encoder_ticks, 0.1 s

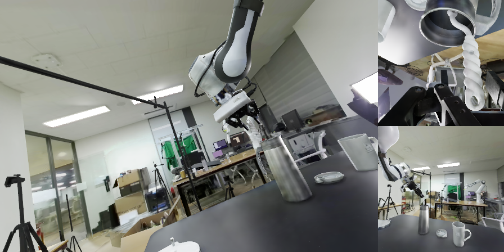R joints -6 20 32 -112 -65 124 97, 650 143 311, 47 -49 -74, 59 80 -15, 50. Camera 21 411 263, 98 -3 21, 5 -94 -34
1982,2271,2411,773,1308,3458,3153,50

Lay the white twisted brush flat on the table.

1977,2287,2405,780,1295,3482,3153,50
